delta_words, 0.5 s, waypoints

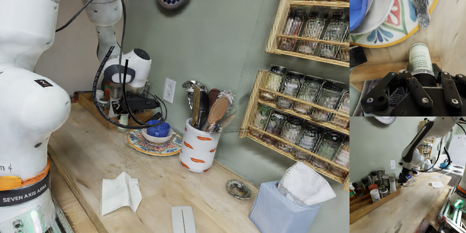R -167 423 953, -20 91 36, -86 1 -50, 46. Camera 495, 7 37 93, 98 -17 0

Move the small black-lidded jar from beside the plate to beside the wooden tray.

R right 1 up 24 near 5 tipaway 0 close 40
